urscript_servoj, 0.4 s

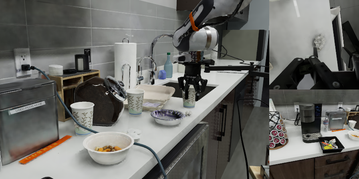R joints -34 18 -26 -112 10 129 -124, 317 -519 88, -1 -1 -100, -85 53 1, 49. Camera 380 620 372, 17 -96 -21, -98 -18 0
servoj([-0.5889, 0.3123, -0.4567, -1.9582, 0.1678, 2.2514, -2.1561])
rq_move(114)

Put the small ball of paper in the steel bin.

servoj([-0.5977, 0.3548, -0.4477, -1.9120, 0.2058, 2.2316, -2.1855])
rq_move(113)
